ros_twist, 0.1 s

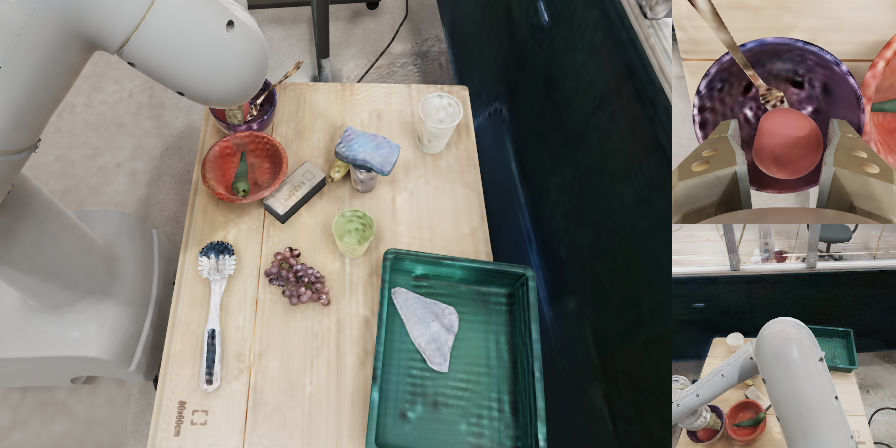R 379 285 65, 0 -1 -100, -5 -100 1, 81. Camera 556 -406 853, 2 45 -89, 100 -4 0

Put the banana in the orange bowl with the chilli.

twist: {linear: {x: 0.006, y: -0.004, z: 0.166}, angular: {x: 0.00, y: 0.00, z: 0.00}}
gripper: {position: 0.080}
